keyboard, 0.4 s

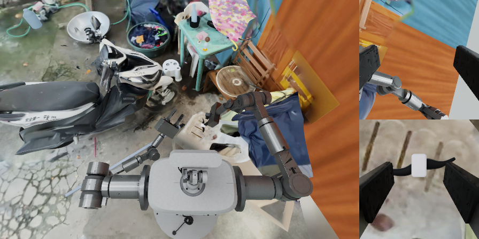R 199 1295 677, -34 94 9, 25 0 97, 50. L -16 1111 643, 60 -40 69, -58 -81 4, 77. Camera 1843, -1 88 47, 100 1 0

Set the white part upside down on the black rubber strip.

R> d1 r3 w2 x1 L> x1
